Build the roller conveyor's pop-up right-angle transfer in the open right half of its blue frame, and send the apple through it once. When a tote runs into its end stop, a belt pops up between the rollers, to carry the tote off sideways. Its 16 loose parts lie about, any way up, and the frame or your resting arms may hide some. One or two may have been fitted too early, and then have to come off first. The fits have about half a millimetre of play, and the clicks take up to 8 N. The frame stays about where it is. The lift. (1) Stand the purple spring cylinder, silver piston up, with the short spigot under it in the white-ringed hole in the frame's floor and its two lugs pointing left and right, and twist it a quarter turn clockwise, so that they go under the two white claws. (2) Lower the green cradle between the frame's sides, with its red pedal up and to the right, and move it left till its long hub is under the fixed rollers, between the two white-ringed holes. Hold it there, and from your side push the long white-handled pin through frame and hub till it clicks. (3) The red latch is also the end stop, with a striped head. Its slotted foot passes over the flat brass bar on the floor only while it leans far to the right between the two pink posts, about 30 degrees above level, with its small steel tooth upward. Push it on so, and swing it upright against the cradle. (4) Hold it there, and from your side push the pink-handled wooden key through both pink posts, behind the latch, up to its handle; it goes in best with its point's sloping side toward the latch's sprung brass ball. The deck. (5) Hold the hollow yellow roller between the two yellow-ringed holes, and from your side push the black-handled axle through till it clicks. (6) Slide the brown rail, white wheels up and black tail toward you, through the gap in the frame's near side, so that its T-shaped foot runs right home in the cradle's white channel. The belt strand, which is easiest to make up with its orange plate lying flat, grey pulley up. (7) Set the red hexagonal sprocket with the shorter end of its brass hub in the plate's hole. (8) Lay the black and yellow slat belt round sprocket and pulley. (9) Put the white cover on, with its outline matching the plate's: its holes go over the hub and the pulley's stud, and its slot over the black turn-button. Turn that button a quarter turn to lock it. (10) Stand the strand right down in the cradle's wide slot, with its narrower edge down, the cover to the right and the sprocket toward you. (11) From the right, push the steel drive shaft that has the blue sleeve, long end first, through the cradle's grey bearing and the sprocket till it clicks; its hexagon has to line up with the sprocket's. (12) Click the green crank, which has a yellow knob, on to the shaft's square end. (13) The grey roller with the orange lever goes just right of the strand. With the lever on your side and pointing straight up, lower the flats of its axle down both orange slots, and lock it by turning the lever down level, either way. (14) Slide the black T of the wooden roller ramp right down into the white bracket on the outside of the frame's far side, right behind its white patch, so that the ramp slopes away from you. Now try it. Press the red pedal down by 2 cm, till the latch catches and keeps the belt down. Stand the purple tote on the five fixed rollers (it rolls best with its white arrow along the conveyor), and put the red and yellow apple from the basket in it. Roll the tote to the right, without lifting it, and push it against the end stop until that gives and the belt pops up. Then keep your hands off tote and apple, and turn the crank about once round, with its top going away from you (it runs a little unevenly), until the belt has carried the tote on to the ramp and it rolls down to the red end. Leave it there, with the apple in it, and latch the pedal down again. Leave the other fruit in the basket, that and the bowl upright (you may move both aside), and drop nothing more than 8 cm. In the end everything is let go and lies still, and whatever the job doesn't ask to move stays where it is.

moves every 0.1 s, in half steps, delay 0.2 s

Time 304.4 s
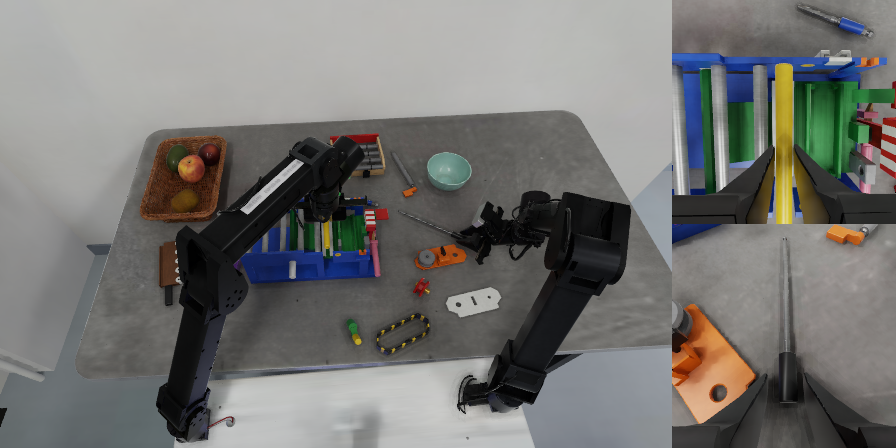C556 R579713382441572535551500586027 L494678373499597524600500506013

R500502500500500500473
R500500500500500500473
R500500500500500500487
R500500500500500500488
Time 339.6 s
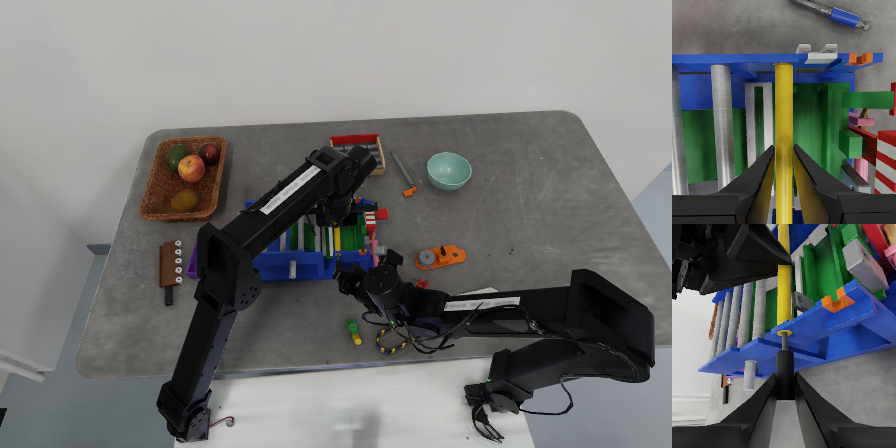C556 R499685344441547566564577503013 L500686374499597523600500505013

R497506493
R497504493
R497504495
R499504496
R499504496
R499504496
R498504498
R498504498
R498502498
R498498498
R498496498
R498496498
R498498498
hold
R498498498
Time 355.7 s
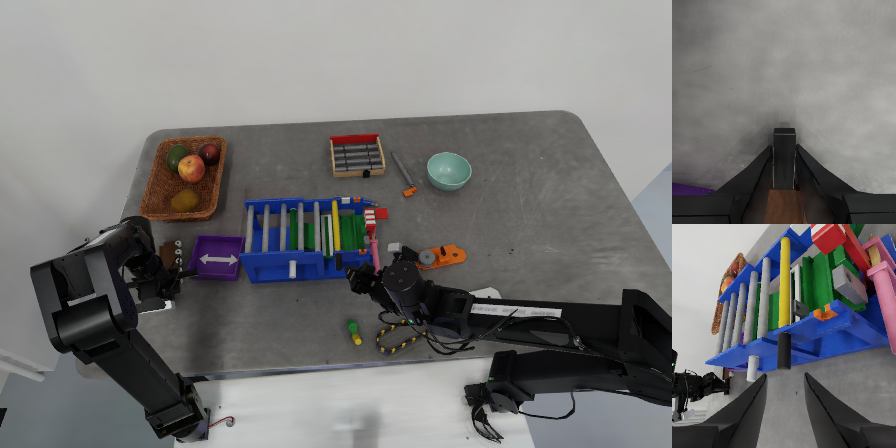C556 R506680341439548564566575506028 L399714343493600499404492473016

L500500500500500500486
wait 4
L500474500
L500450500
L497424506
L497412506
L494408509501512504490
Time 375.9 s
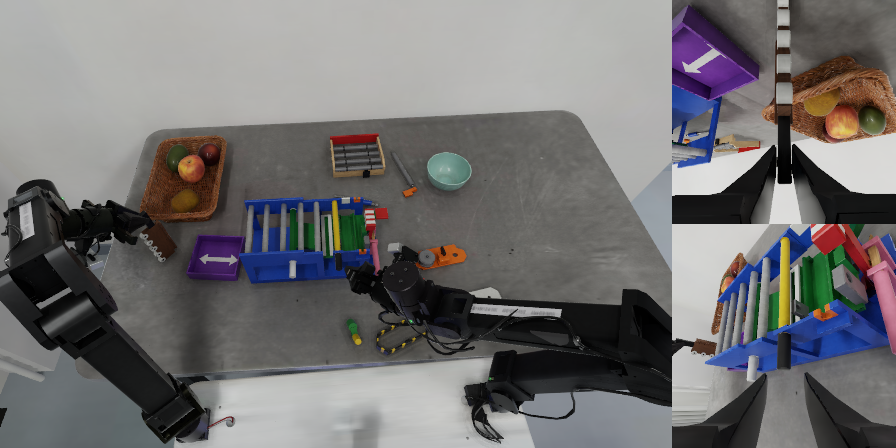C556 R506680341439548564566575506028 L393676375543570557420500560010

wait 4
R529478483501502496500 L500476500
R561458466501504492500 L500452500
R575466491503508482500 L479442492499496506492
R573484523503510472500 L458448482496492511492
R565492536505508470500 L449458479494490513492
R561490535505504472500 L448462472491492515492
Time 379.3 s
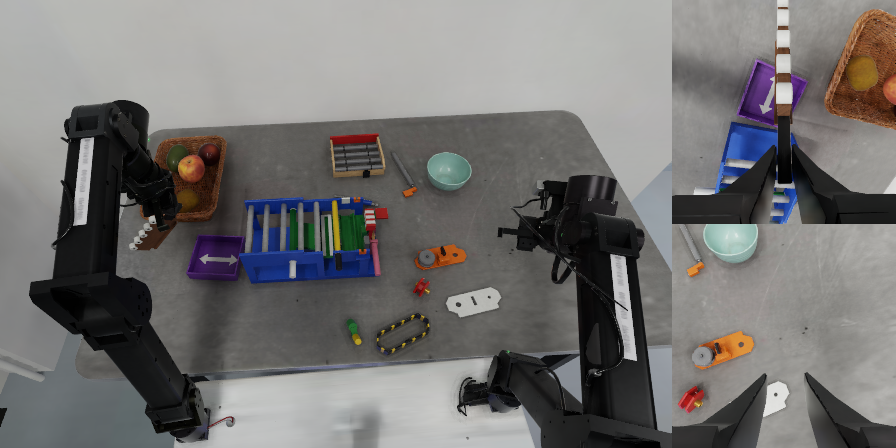C556 R594659349508584554599499487028 L421654363500599517468484593010

R496494499 L551496479498528522492
R496494501 L542496481499524516491
R498494500 L536494478499524516492
L543496475500528522491
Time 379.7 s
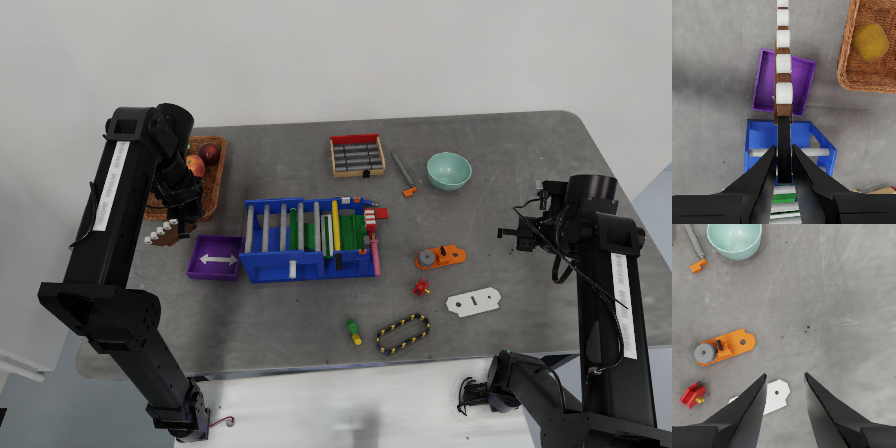C556 R593659349507584554599499488028 L433654359494599516486484598010

L536496478499522516491
L528494479501520516491
L524494478503520519491
L533494477503522517491
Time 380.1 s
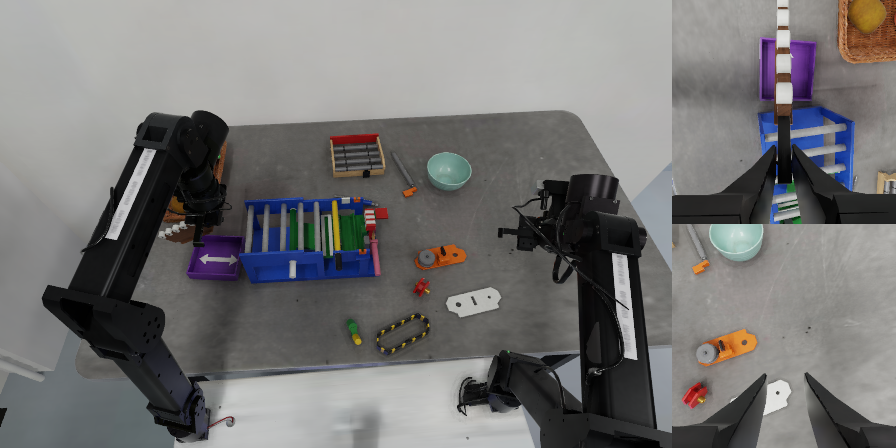C556 R593659349506584554599500489028 L441654356488598517502483599010

L515494486502514513491
L508496489502512511491
L508496487502512511491
L510496488502512511491
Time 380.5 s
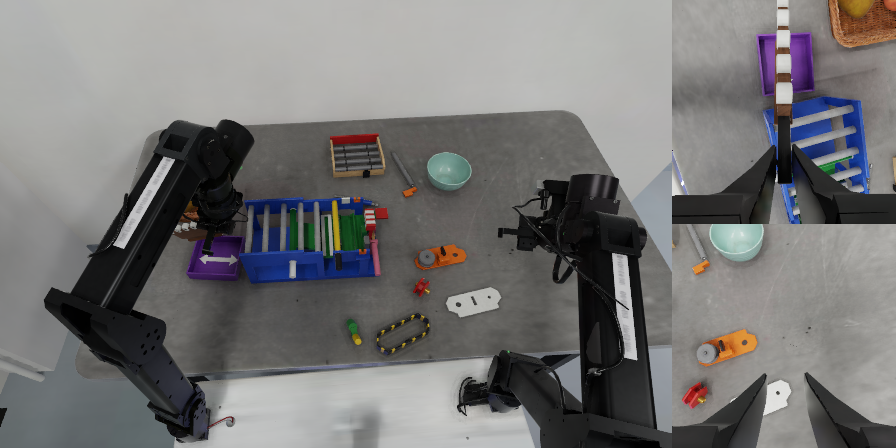C556 R593659349506584554599500489028 L447653353484597520514483597010

L508494491503510509491
L503494492503510509491
L504496491503510509491
L504496491502510511491
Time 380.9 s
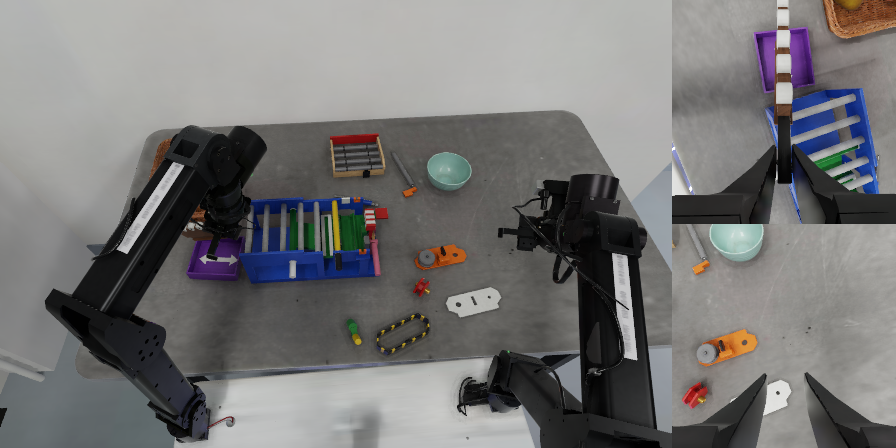C556 R593659349506584554599500489028 L450653351482596522522483596010

L503496492503508509492
L496496497503504507491
L492496499503502505491
L492494501
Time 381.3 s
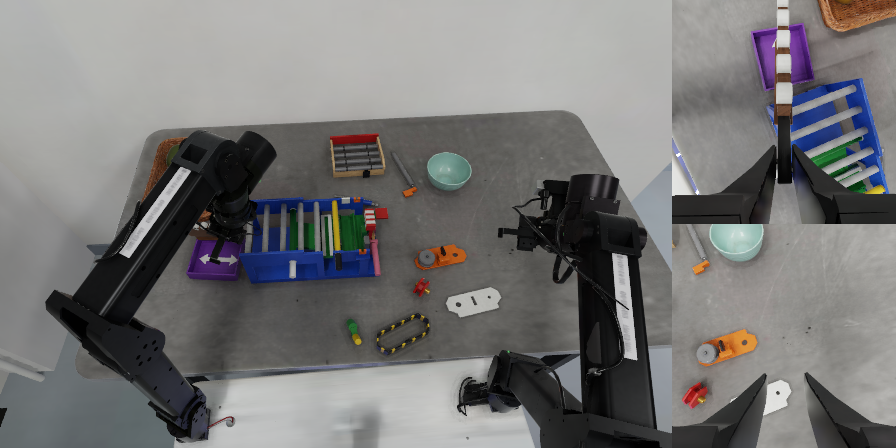C556 R593659349506584554599500489028 L452653349480595523527483595010

L494494501
L494496501
L492496501
L494496501
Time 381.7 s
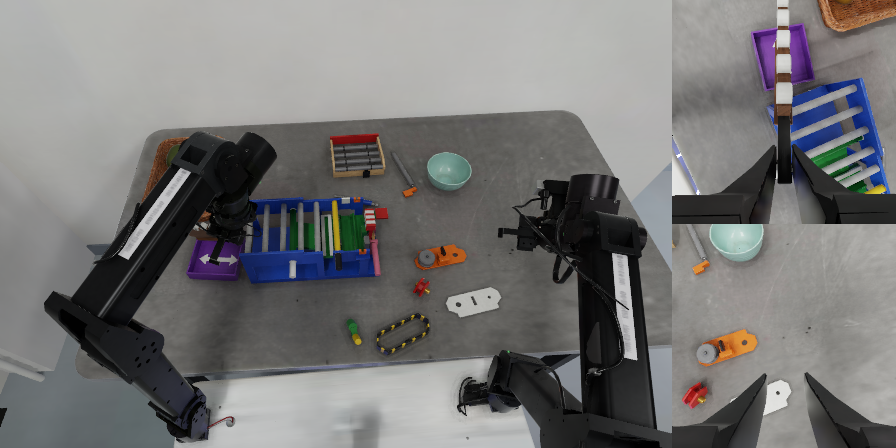C556 R593659349506584554599500489028 L452653349480595524528482594010

L496498501
hold
L521498487503514509491
L541496473505528515491
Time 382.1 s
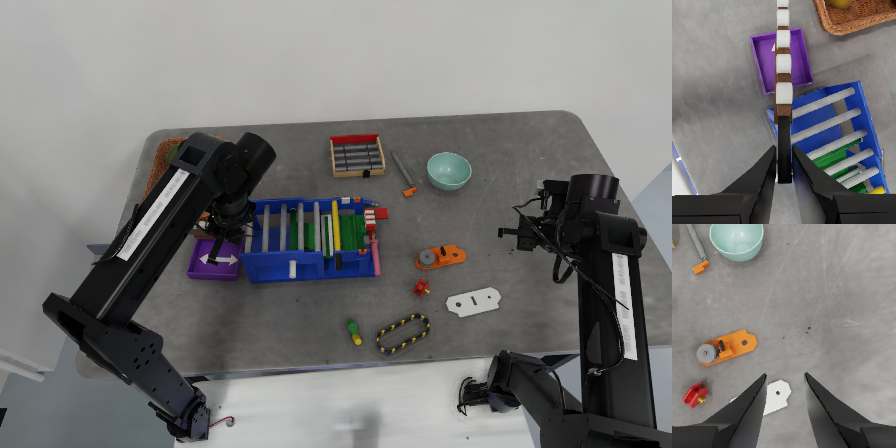C556 R593659349506584554599500489028 L452653349479595525529482594010

L555496463507536518491
L549498462509536518491
L547498464511536518491
L547496466513536517491
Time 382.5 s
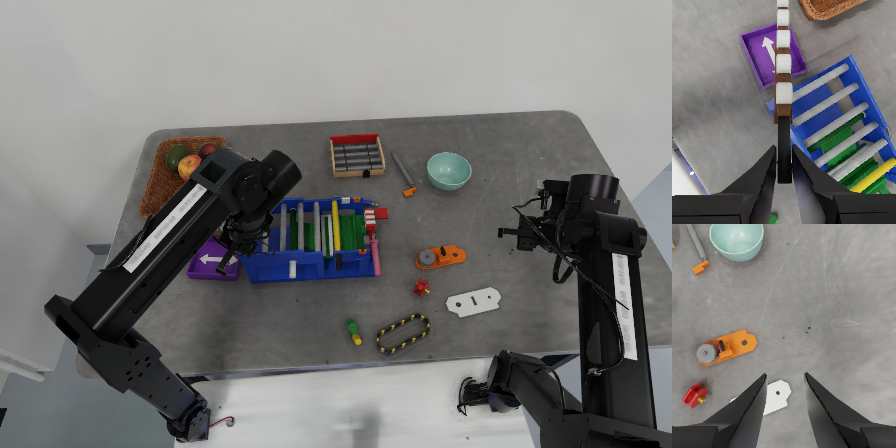C556 R593659349506584554599500489028 L460652344476592532547482587010

L545498465514536515491
L545500465514536515491
L545500465516536515491
L545502463516536515491
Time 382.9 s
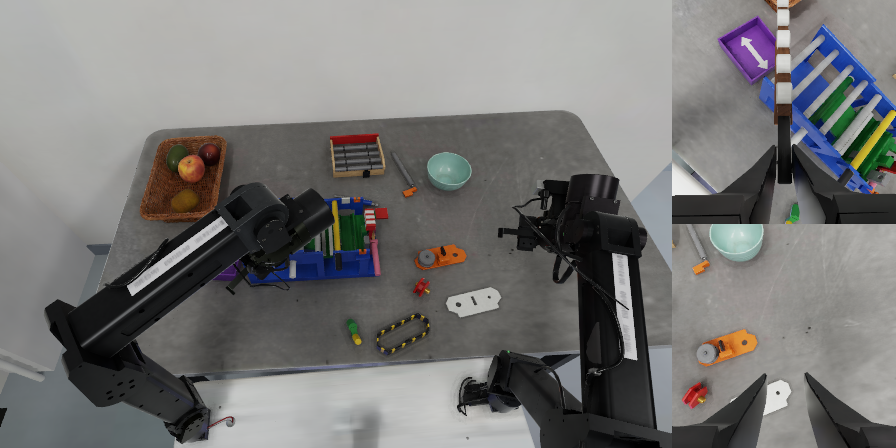C556 R593659349506584554599500489028 L469652336476586545568482571010

L545504463516536513491
L547508464516538511491
L549516462518538511491
L552522461518538511491
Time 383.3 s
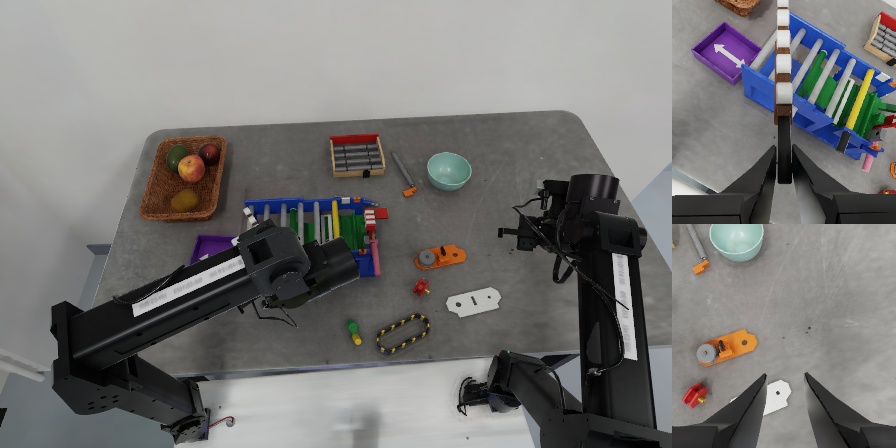C556 R593659349506584554599500489028 L478653329482580558585483550010

L551536466514532511491
L548544472510528510491
L543546477507524507491
L538552482505518507491
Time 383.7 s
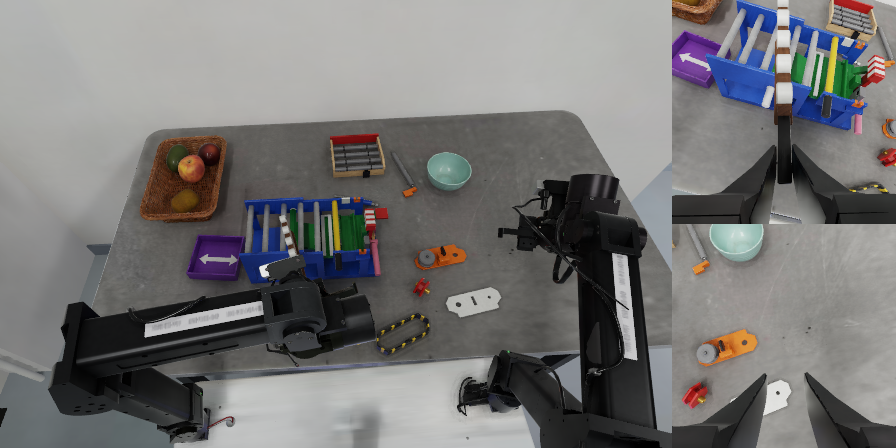C556 R593659349506584554599500489028 L487659321491573568595487527010

L535560486503514507491
L535568488503514509491
L528566491501512508491
L523566494499510506491
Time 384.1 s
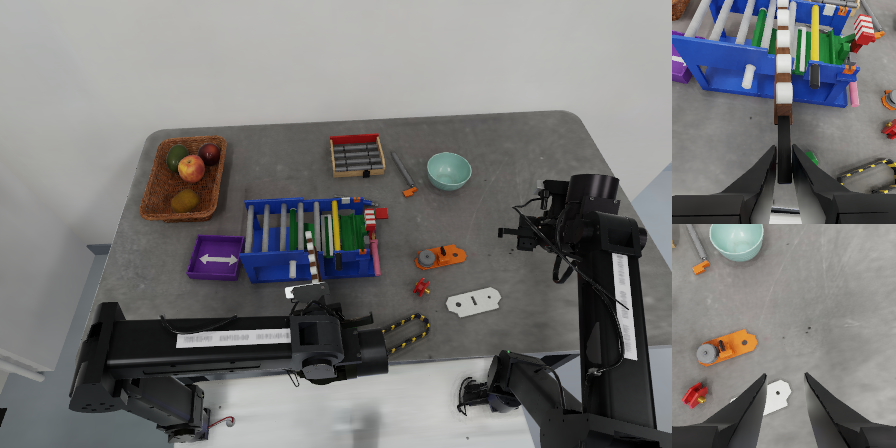C556 R593659349506584554599500489028 L494671317495571570599493515010

L517562495499508506491
L514554492499508506491
L509534494500506502491
L506528501498504502491
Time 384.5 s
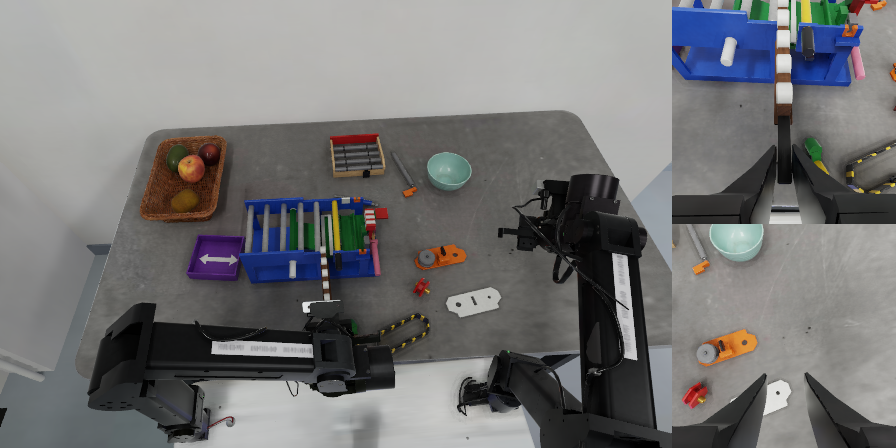C556 R593659349506584554599500489028 L497683316495571570600498509010

L505528505
L503528507497502504491
L502518511
L501508514
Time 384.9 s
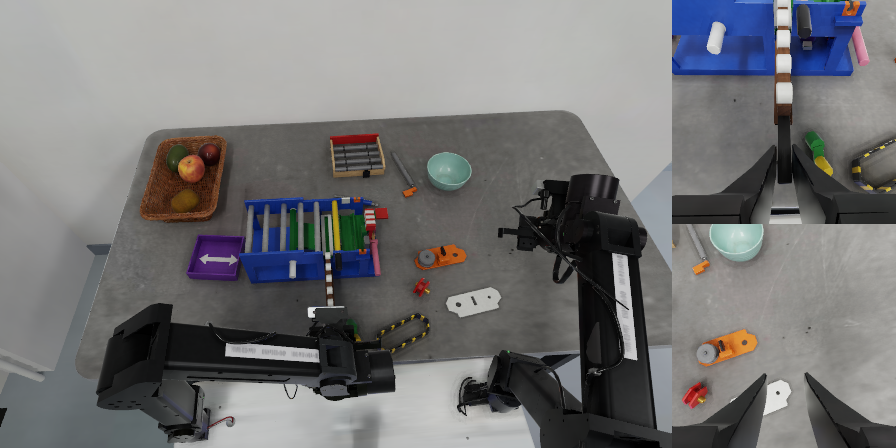C556 R593659349506584554599500489028 L498689316495571570600500506010

L499504514
L499502514
L500502512
L499502514
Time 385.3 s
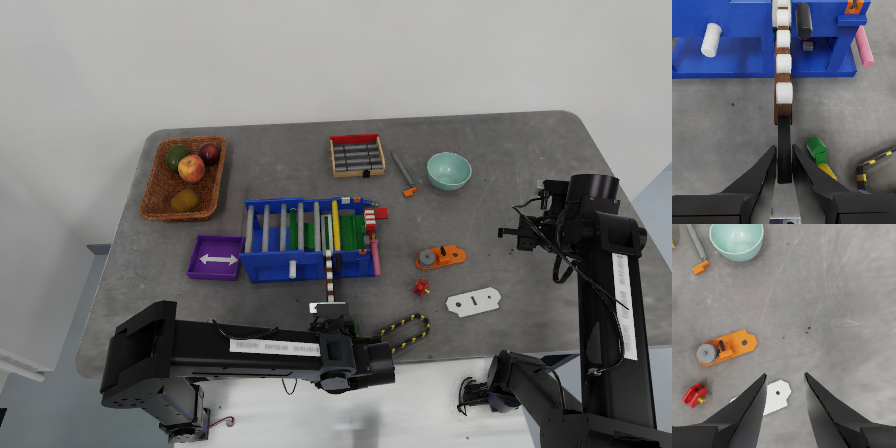C556 R593659349506584554599500489028 L498690319495571570600501506010

L501504508
L502504502
L503504496
L500504498
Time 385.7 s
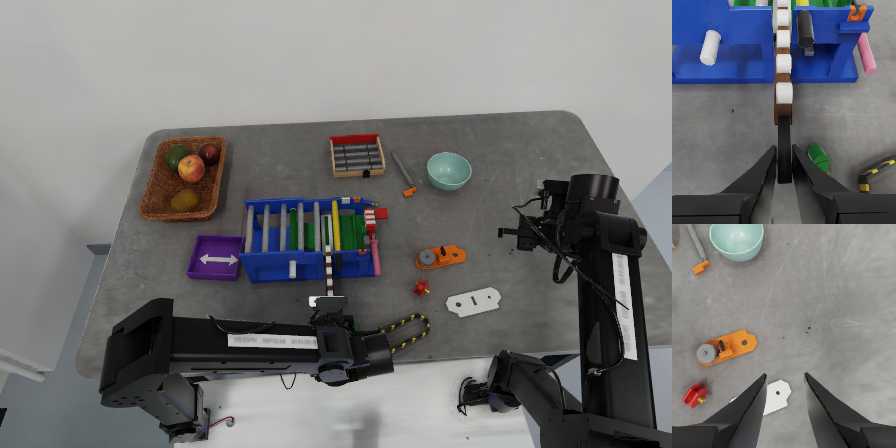C556 R593659349506584554599500489028 L497690321495571570600501506010

L500502498
L500502498
hold
hold
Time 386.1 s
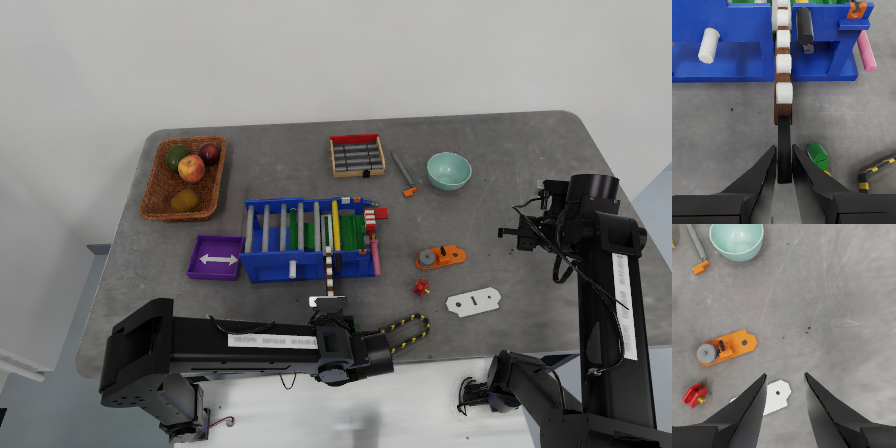C556 R593659349506584554599500489028 L497690321495572569600501506010

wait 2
L499504504
L499508508502500498491
L500510510
L501506508
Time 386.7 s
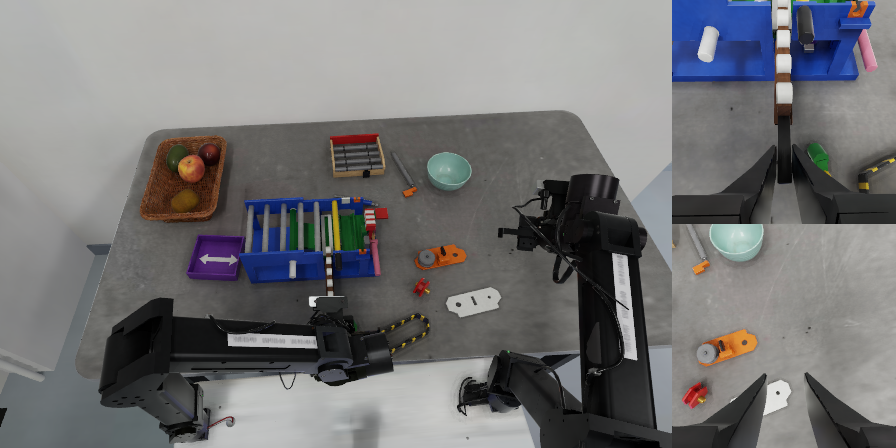C556 R593659349506584554599500489028 L497691321495572569600501506010

L501502506
L501500504
L501500504
L501500504
